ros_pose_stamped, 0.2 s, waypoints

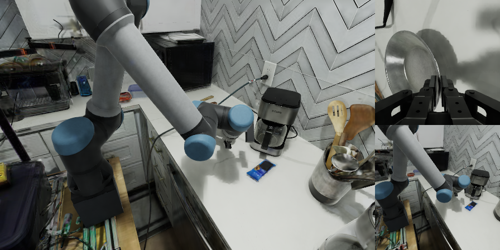R 550 -66 68, 33 56 -76, -39 -65 -65, 6. Camera 98 -566 570, 39 73 -56, 89 -46 1
pose: {position: {x: 0.5502, y: -0.0660, z: 0.0683}, orientation: {x: -0.903, y: 0.252, z: -0.091, w: 0.335}}
gripper: {position: 0.0059}

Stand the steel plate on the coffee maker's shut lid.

pose: {position: {x: 0.5893, y: -0.0659, z: 0.1708}, orientation: {x: -0.884, y: 0.321, z: -0.115, w: 0.320}}
gripper: {position: 0.0002}
